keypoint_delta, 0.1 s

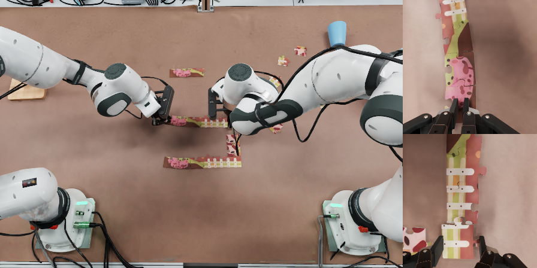R 104 1018 445, 0 100 0, -1 0 100, 54. L -157 1022 456, 36 93 -6, -19 1 -98, 12. Camera 1038, -1 94 35, 100 2 0

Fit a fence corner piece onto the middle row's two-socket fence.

R503500497502499512502499489 L498503498499500494501500503
